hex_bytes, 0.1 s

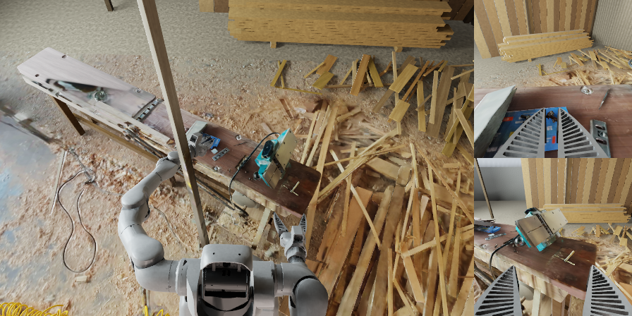R 253 1194 487, 4 39 92, 100 0 -4, 119. L -128 1288 981, 45 48 75, 86 1 -52, 18. Camera 1346, 1 83 55, 100 -2 0

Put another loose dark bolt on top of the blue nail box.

8008008008008008000267DA7ED81D800800800FFF
